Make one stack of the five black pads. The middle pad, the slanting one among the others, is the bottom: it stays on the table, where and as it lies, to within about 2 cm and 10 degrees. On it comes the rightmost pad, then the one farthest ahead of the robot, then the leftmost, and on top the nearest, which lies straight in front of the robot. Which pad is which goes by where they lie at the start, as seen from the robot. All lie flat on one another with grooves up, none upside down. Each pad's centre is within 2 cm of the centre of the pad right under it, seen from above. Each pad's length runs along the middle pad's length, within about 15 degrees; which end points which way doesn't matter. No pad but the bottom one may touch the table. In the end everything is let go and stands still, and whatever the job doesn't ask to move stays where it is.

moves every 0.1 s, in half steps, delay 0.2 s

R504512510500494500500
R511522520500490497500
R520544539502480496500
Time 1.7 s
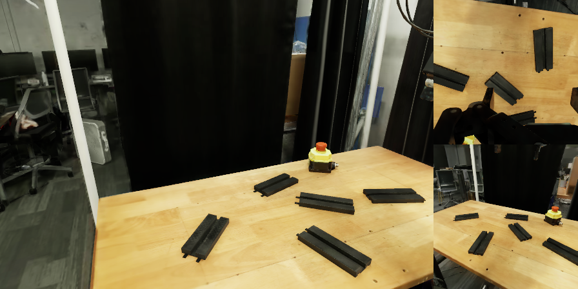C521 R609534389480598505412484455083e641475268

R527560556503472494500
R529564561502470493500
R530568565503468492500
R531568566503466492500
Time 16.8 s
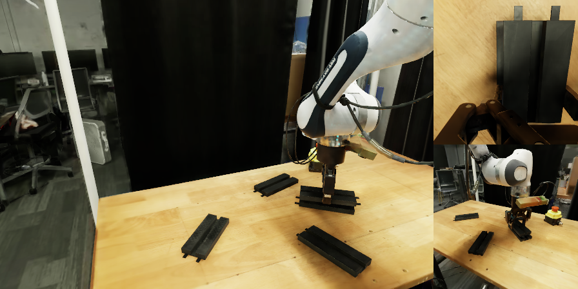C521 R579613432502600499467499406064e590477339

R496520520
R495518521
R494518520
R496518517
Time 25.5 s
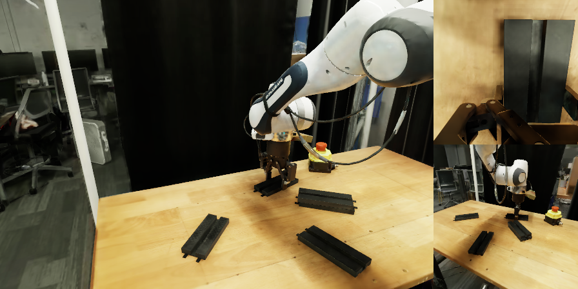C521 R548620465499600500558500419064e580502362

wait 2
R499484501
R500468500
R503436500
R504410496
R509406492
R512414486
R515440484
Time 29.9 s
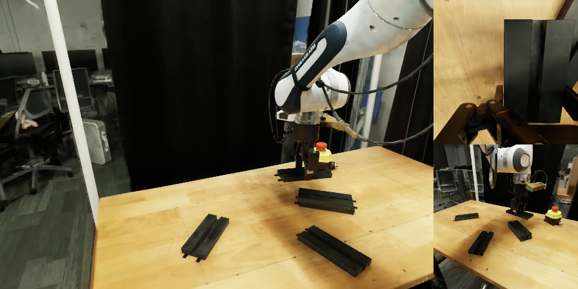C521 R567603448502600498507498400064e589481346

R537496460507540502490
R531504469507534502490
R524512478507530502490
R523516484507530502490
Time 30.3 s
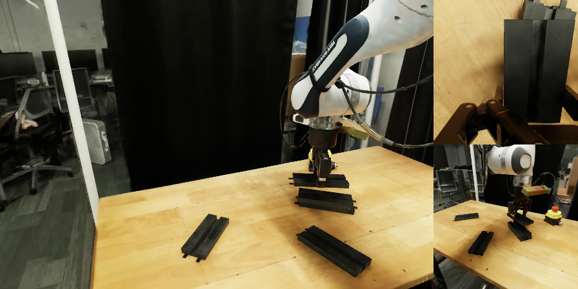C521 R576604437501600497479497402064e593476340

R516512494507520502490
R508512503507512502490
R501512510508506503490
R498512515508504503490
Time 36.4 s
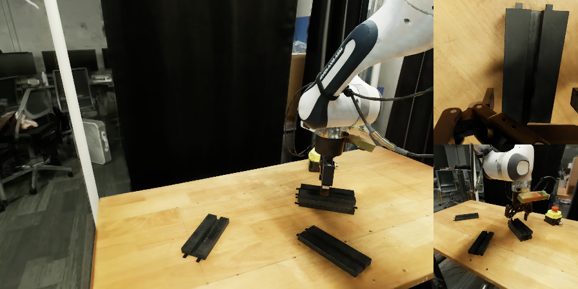C521 R575604435499600501475501403083e595474337

R432476456497460494500
R431490455497458494500
R437494458497460494500
R434492461499460493500
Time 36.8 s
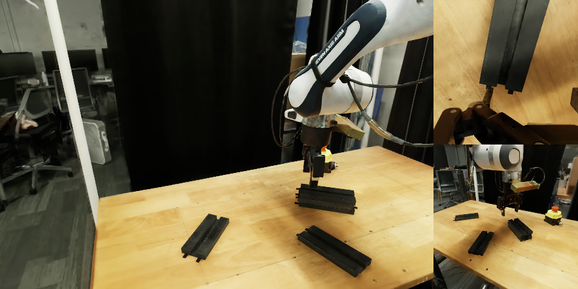C521 R562599430497600501494501400083e596472333

R432490462500460494500
R436490466500462494500
R432488468500460494500
R429488470500458494500
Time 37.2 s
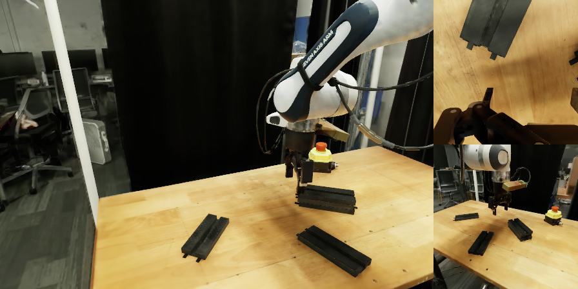C521 R549599423497600500514500401083e594472331

R435488473500460494500
R432490473500460492500
R430494475500460492500
R431498479500462492500
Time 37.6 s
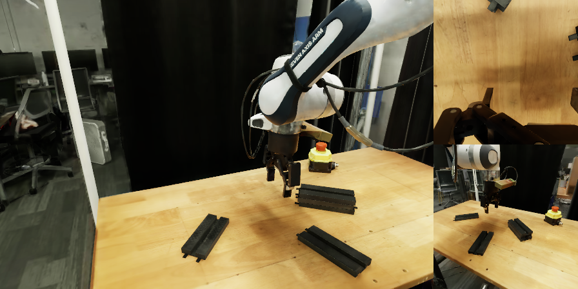C521 R537598418496600500533501406083e591472330

R429500479500460492500
R426502479500458492500
R431502482500462492500
R429502482502460490500
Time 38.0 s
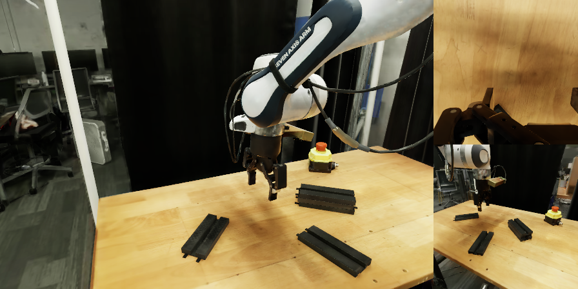C521 R526598413496600500548502412083e589473330

R426502481502460490500
R430502483502462490500
R426502481502460493500
R423502481502458493500
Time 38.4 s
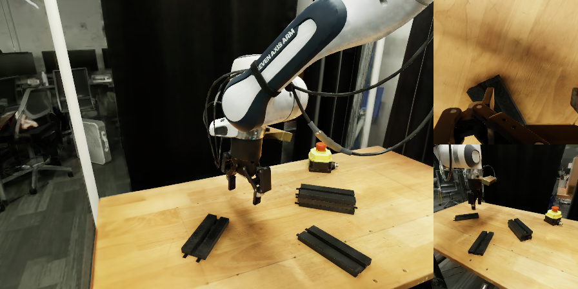C521 R514598408496600499564502424083e585475330

R428502484503462492500
R434508487502464490500
R442512491502468490500
R452516495502472490500
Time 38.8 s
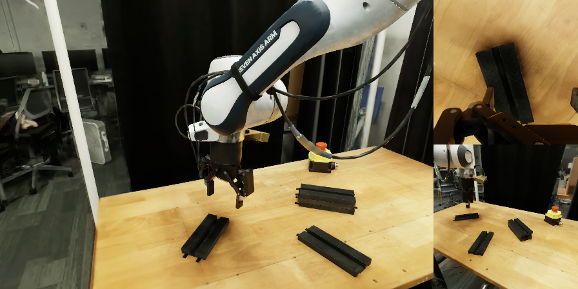C521 R500598403496600499579503439083e580477331

R466514501503478492500
R479520503503482492500
R487522507503484492500
R493522507503486492500
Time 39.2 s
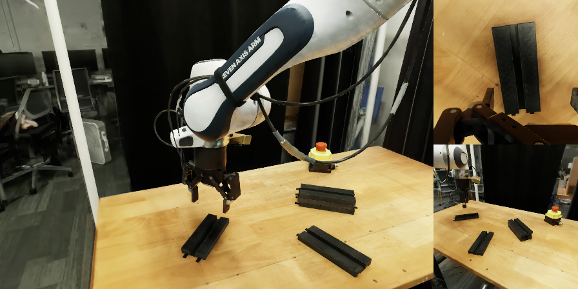C521 R493600400497600499586502449083e576480332

R494522508502486493500
R493520510503488494500
R495520510503488494500
R497522511503490494500
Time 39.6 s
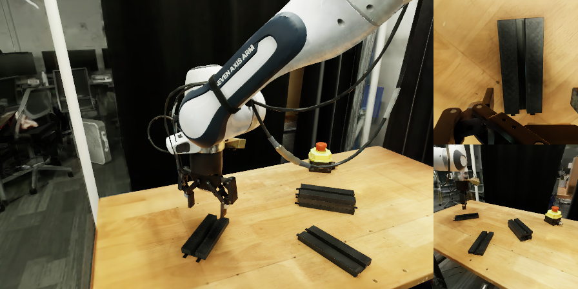C521 R491603399498600498589501454083e574482332

R498518513504492496500
R499514514504494496500
R501508516504496496500
R501506516504496496500
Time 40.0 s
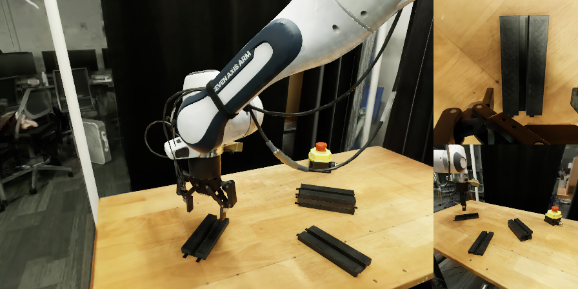C521 R491605399498600498590501457083e573483333

R501504516504496496500
R501504516504498496500
R501504516504498496500
R501504516504498496500
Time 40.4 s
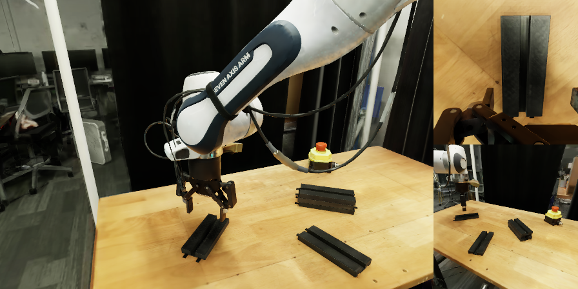C521 R491605399498600498591501458083e573483333

R501504516504498496500
R502504514504498496500
R502504514504498496500
R500504511
R501504510
R500504508
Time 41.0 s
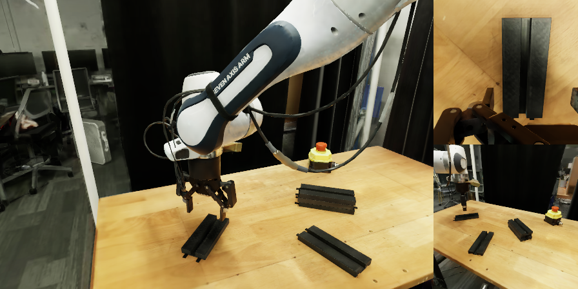C521 R491605400499600499591501459083e573483333

R501502510
R501502510
R501502510
R501502507
R501504507
R501504507
R500502506
R500502506
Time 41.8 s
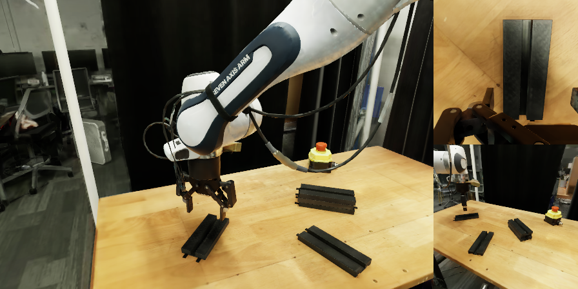C521 R491605400499600499591500459083e573483334

R501500504
R501500504
R501500504
R501502504
R501502504
R501502504
R501500504
R501500504
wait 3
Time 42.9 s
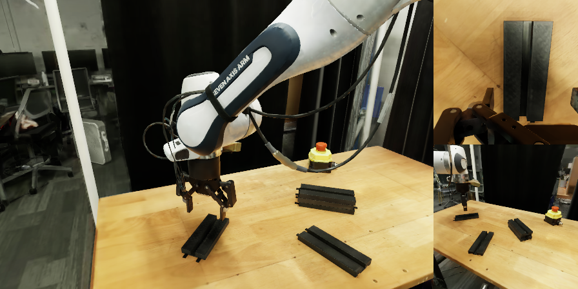C521 R491605401499600499591500460083e573483334

R499516501
R499532501
R499548501
R496560504
R496560504
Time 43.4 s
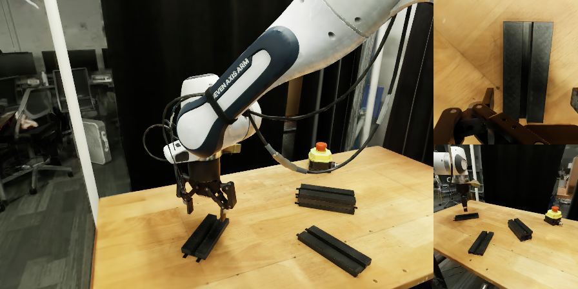C521 R491608401500600499591500460083e572485335

R494556503
R494546503
R494536503
R496524504
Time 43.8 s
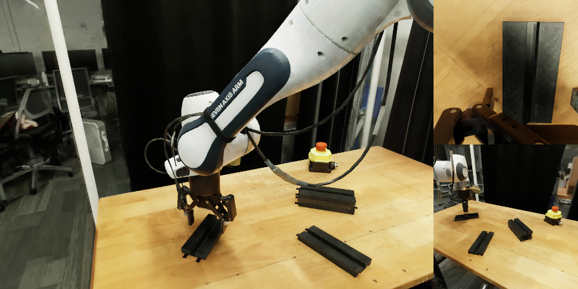C521 R491617401501600499592499460083e569488337

R497516503
R497508503501502501460
R497502503501502501460
R499500501501502501460
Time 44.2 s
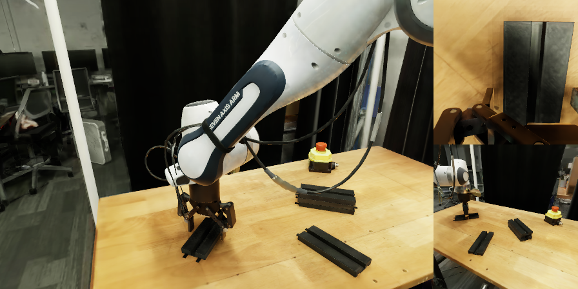C521 R491621401501600499591499460080e567490338

R499498501501502501460
R499500501501502501460
R499500501501502501460
R500500500501502501460
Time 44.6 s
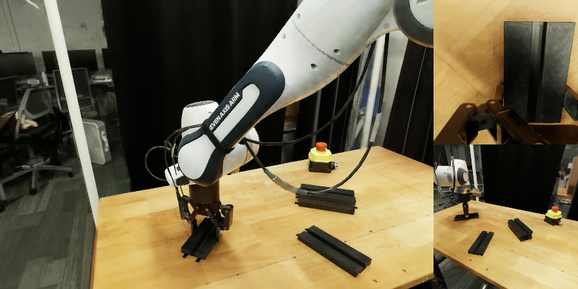C521 R491621401500600499592499460064e567490338

hold
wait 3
R500486500
R501474499
R503444497
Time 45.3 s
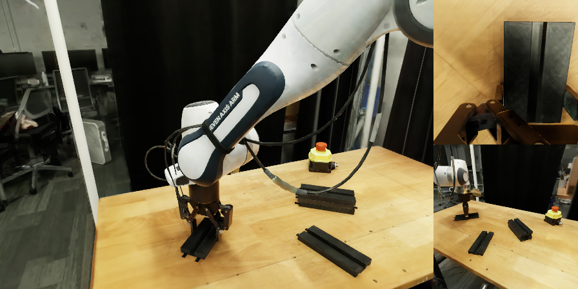C521 R490621401500600500591500459064e567490338

R503414497
R507398496
R512392492
R515410489
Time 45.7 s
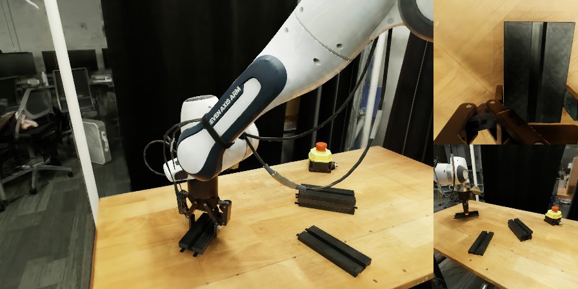C521 R489614402498600501591502459064e569488337

R516432488
R516458488
R516478488
R513488488
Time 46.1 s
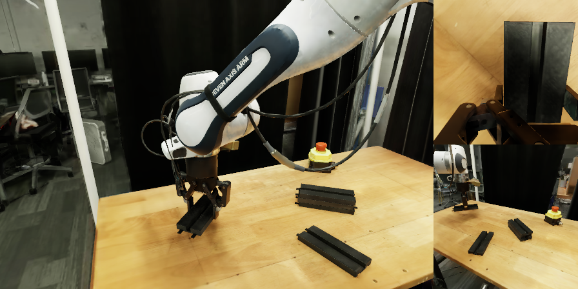C521 R489603403498600501591502459064e573484335

R513490488
R513490488
R513490488
R513490488
R510488491
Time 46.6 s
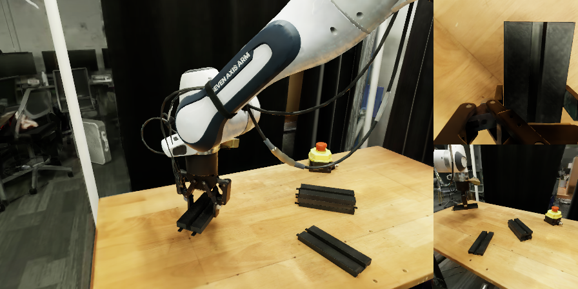C521 R489603402499600501591502459064e573483334

R507488493
R506490495
R504494496
R504498496
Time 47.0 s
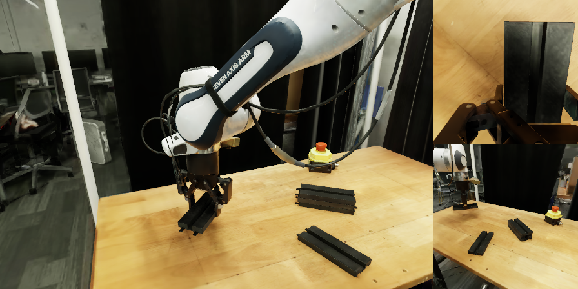C521 R490602402500600500591500459064e573483334

R504498496
R504498496
R504498496
R504498496
R504498496
R503498497
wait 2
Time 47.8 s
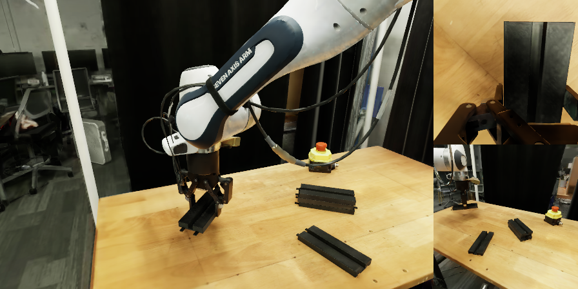C521 R491602401500600500591500459064e574483334

hold
hold
R515496508500508500490
R532490514500516500490
R557486524500528500490
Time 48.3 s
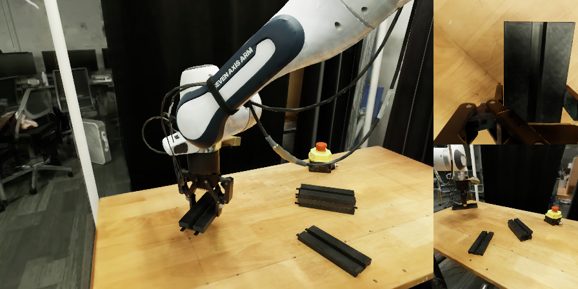C521 R491602401500600500591500458064e575482334

R578482531500536500490
R574482527500534500490
R578484526500538500490
R580488524500540503490
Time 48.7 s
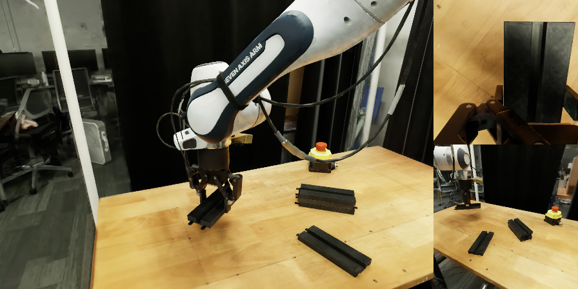C521 R500600405501600500584499445064e578480333

R570492520500536503490
R574494524501538504490
R574496527501542504490
R563498527503538506490
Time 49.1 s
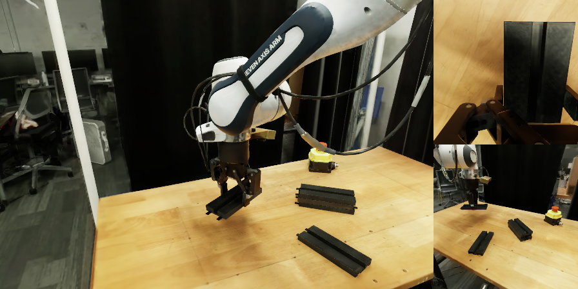C521 R513599409503600499572498431064e583477332

R565498530503538506490
R570498531501542507490
R561498528501538507490
R564496531502540509490
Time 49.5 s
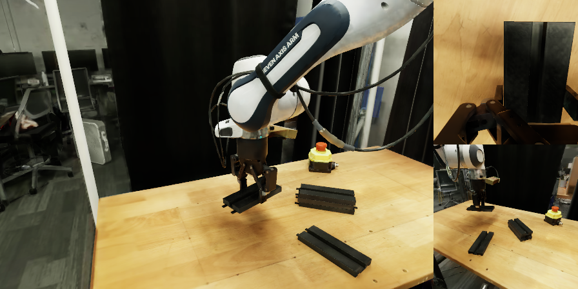C521 R523599413504600499559497419064e587475332

R567496531502542509490
R558496528502538509490
R563496529502540509490
R565496532502542509490
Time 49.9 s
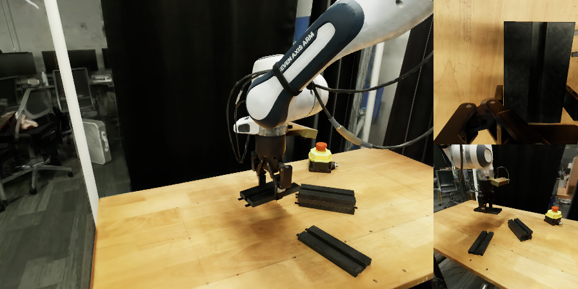C521 R537599417504600499540498408064e591473332

R555496531502538509490
R561496534502540509490
R565494535504542507490
R558494533504538507490
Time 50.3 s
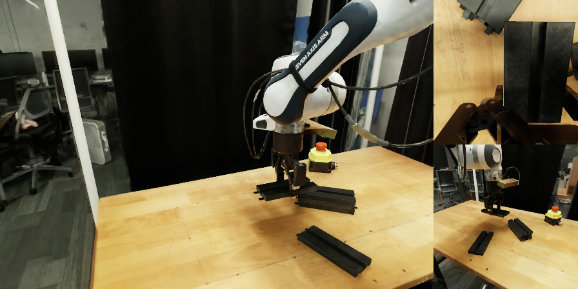C521 R549599421504600499522498402064e594472332

R561494536504540507490
R565494538504542507490
R557496535505540509490
R562496538505540509490
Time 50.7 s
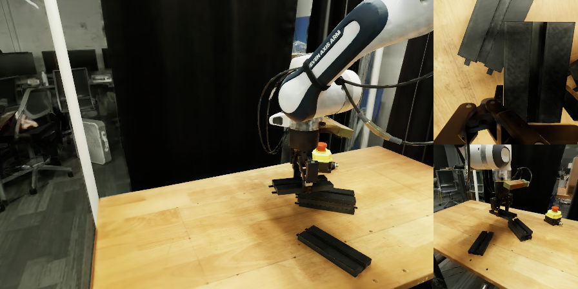C521 R559599425504600499505498400064e597471332

R566498539505542509490
R558498536504538507490
R551508535504536507490
R541516533504532507490
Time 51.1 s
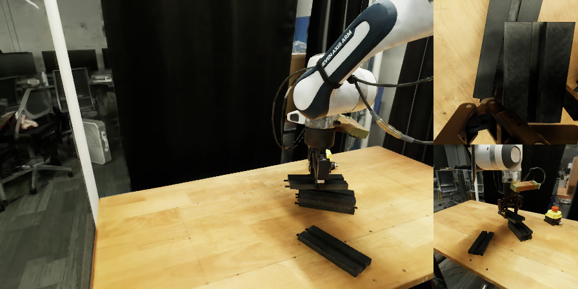C521 R572599429503600498483499401064e599471333

R531524531505528506490
R520524531505522506490
R510530529504514504490
R502532528504508504490
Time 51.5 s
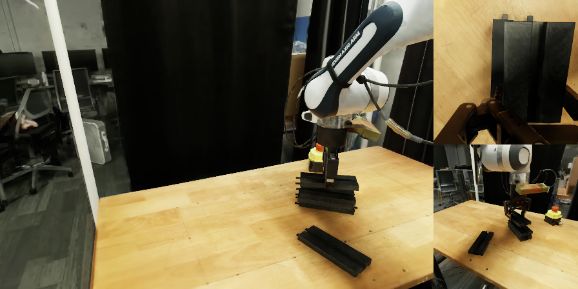C521 R579601431502600498470499405064e601471334

R499532528506506503490
R498530527506504503490
R498528527506502503490
R496520525504502504490
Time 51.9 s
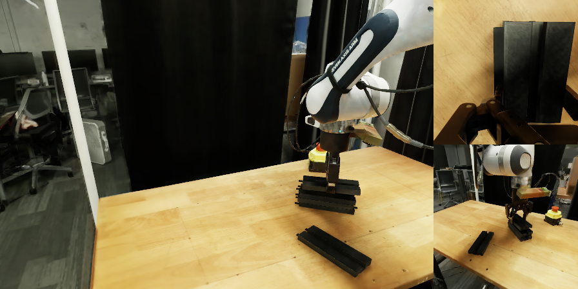C521 R581604431502600498467499406064e600472336

R496518525504502504490
R493520525505500506490
R493518525505500506490
R493516525505500506490
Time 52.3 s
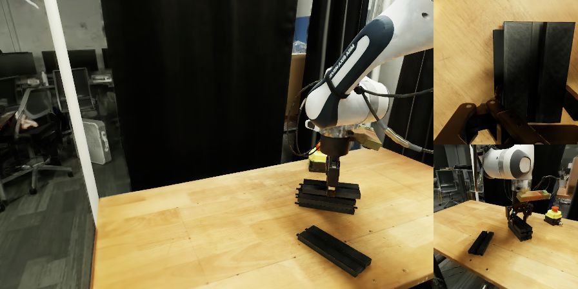C521 R581607431502600498466499406064e599473337

R493512525504498504490
R493508525504498504490
R493506525505498506490
R493504525505498506490
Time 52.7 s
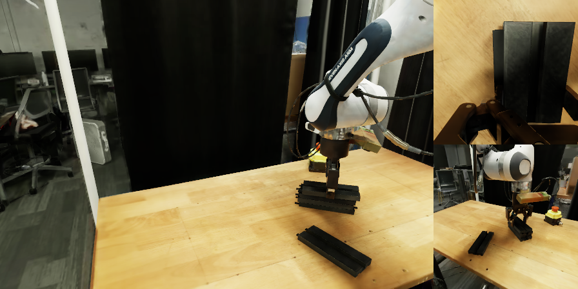C521 R581608431502600498466499406064e598474338

R493504525505498506490
R492506524504498504490
R492506524504498504490
R492506524504498504490
R492506524504498504490
R493506525504498504490
R495504524506498503490
R496504520
R498502515
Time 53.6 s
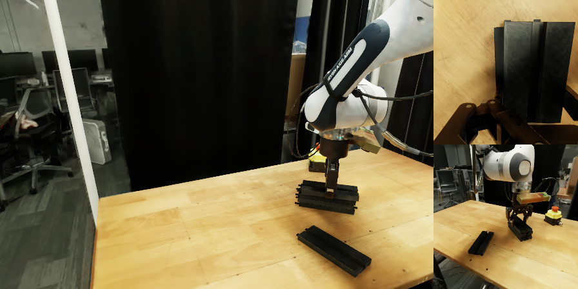C521 R581608432501600499465499406064e598474338

R497500514
R498500513
R497500511
R497500511
R497500511
R497500511
R497500511
R497500511
R498500510
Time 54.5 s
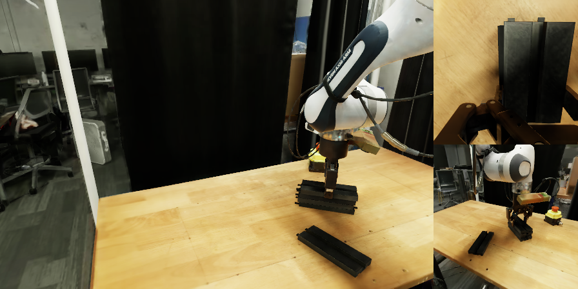C521 R580609433501600500466500406064e598474339

R500500506
R501500504
hold
hold
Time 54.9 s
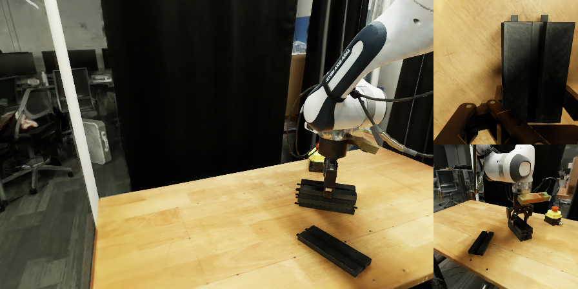C521 R580609434500600501466501406064e597474339

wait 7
R500500500500500500520
R499500499499500501520
R499500499499500501520
R499500499500500500513
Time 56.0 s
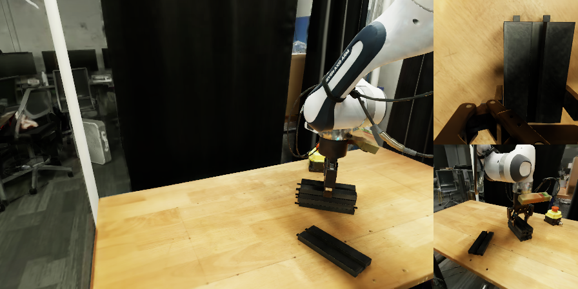C521 R580609434500600501466501406071e597475339

hold
hold
hold
hold
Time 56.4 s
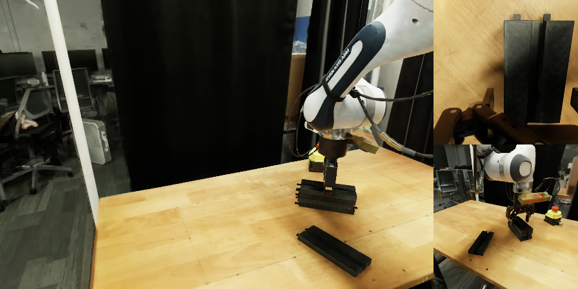C521 R580608435500600501466501406083e598474338

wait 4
R500486497
R500470497
R496438481499506499500
R493408466499514499500
R487410436499522499500
R482424410497528500500
R482448389497530500500
R484470379497532500500
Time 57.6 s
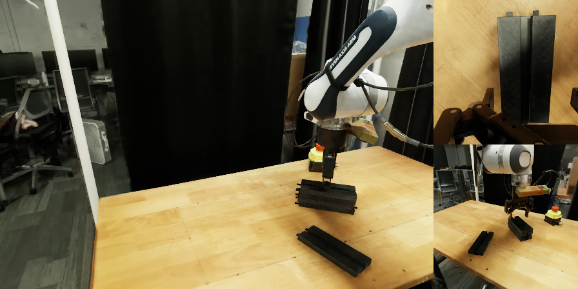C521 R577599432500600501459501409083e601471333

R484482376499532499500
R484486379500532500500
R481486382501532499500
R479486386503532500500
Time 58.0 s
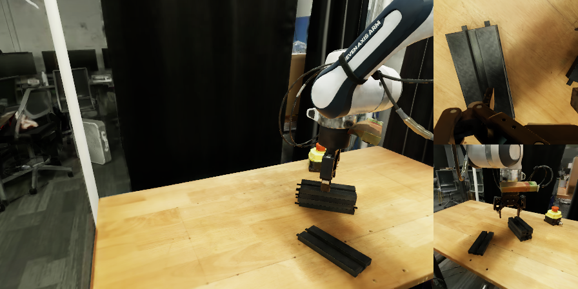C521 R574597416501600499446499416083e607467324

R480486390504532502500
R482488392504532502500
R483492396506532500500
R487492412506526500500
